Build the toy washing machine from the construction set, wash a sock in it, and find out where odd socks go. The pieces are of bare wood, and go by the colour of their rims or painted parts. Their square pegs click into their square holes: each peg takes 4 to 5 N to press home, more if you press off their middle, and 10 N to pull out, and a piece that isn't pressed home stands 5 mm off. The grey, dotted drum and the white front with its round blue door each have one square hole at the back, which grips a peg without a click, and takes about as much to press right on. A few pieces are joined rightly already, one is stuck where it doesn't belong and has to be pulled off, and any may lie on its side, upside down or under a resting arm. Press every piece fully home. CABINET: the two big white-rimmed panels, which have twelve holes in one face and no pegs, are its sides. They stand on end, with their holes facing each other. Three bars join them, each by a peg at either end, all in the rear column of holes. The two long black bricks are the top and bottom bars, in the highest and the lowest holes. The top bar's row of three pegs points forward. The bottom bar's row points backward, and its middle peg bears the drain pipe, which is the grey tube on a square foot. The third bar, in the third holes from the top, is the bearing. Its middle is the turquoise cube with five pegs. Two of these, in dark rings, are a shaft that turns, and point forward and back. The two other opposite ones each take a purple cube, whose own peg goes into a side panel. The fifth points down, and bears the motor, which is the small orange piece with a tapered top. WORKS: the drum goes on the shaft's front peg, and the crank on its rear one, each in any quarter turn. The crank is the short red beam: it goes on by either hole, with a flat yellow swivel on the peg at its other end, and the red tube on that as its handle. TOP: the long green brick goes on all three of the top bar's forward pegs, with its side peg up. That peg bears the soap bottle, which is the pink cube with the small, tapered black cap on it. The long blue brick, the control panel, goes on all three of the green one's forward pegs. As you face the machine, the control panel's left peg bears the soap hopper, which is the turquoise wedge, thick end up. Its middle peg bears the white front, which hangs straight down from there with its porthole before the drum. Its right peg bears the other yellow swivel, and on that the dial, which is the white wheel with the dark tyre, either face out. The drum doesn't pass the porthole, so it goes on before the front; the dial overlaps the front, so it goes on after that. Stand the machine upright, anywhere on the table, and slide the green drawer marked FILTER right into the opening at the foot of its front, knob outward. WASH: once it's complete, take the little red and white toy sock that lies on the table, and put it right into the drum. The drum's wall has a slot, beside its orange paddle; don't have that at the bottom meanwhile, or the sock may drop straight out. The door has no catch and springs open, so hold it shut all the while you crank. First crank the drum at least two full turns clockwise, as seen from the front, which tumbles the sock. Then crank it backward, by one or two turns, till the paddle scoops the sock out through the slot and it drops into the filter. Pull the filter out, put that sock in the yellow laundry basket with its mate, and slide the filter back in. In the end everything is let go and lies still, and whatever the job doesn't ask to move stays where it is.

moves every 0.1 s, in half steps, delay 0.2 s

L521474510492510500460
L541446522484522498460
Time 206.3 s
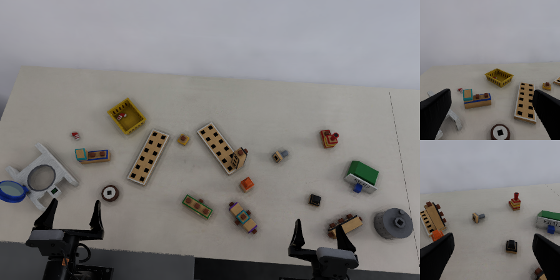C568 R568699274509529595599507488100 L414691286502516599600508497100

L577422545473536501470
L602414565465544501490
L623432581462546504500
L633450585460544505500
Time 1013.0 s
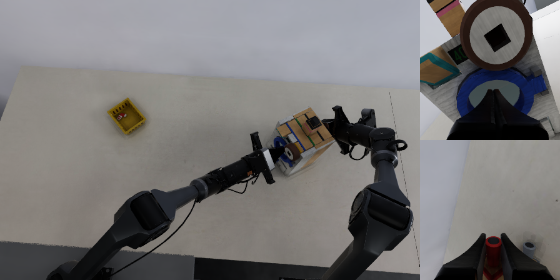C568 R593723358467570563533571438017 L556715332588512546535550421000

R489456511 L504514493
R493454504 L504514493
R501452496 L504514493
R509448489 L503508494
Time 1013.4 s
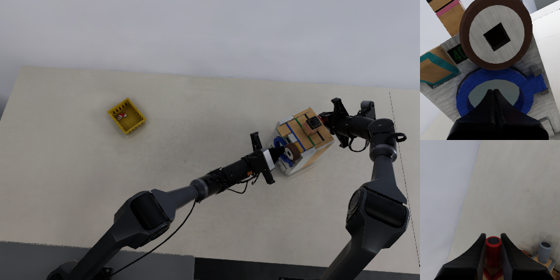C568 R591719361467570563533571438017 L556715332588513546534550421000

R509450480
R510458473 L501496499
R515466466 L503496500
R518474463 L501496501
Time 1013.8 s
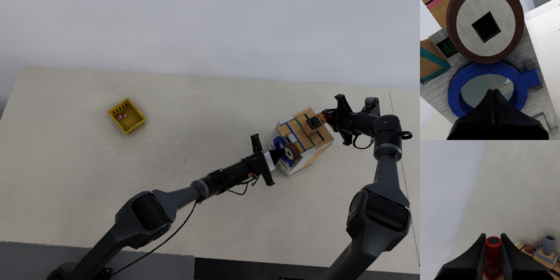C568 R591712360467570563533571438017 L556717331588514545533550420000

R518484461 L500496500
R519492459 L500496500
R520502461 L500496500
R522510462500500500490 L500496500
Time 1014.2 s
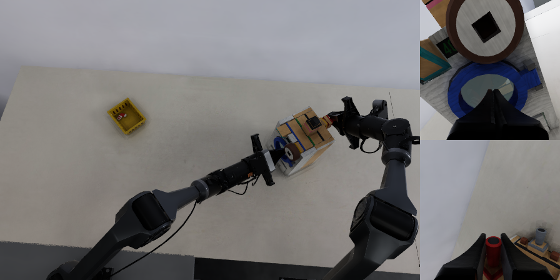C568 R594709355467570563533571438017 L557717331588514545533550420000

R517518466 L500496500
R517526469 L500496500
R513532479 L500496500
R510536485 L500496500
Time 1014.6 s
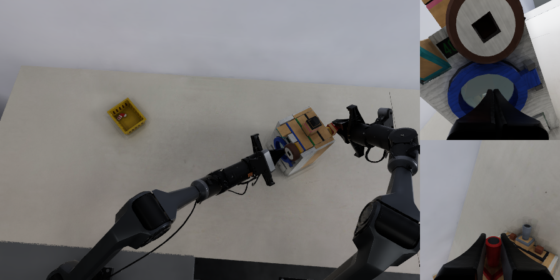C568 R597711350466570563533571438017 L557717331588514545533550420000

R502536493 L500496500
R494542500 L500496500
R491544508 L500496500
R490546515
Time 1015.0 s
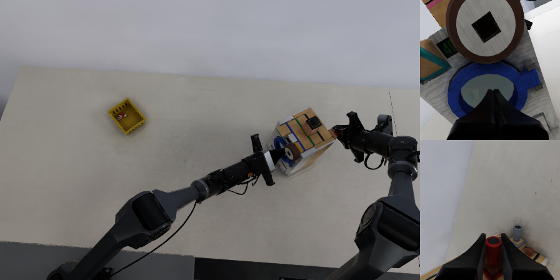C568 R598715348467570564534572439017 L557717331588514545533550420000

R487540524
R481534529
R478524535
R478516538
